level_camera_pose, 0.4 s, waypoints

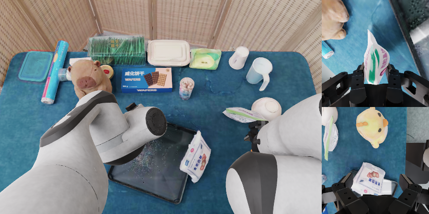R 233 575 85, 2 100 -1, -6 0 -100, 85. L -188 771 197, -56 82 12, 56 48 -67, 35. Camera 874, 1 93 36, 100 -1 0
R558644271502600499494500400085 L453693299444582512556548433035

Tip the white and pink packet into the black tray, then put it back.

L452697301442580516555553435000
